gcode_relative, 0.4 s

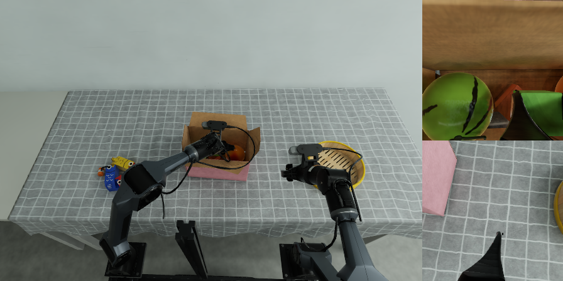R 248 -284 187, 57 4 -82, 7 -100 0, 60. L 396 -9 86, 46 -5 -89, -9 -100 1, 31. Camera -154 -21 939, 57 3 -82, 2 -100 -2

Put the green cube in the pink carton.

T1 G91 G1 X0.0 Y0.0 Z0.0 A0.0 B0.0 C0.0 S60.5
T2 G91 G1 X0.1 Y0.9 Z-3.0 A0.0 B0.0 C0.0 S21.1
